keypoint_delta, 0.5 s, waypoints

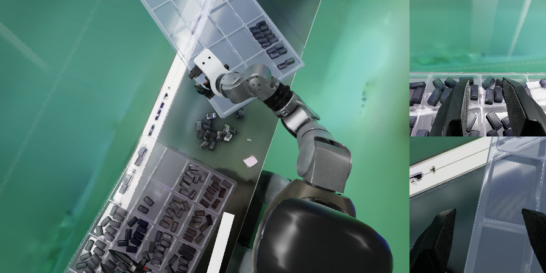R 0 810 339, -43 78 46, 71 -2 70, 60. L -218 760 -115, -81 30 49, 51 -4 86, 29. Camera 881, 0 98 22, 100 0 0

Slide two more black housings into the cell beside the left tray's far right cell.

R679511583520503531539513489 L500500500497500496502500504
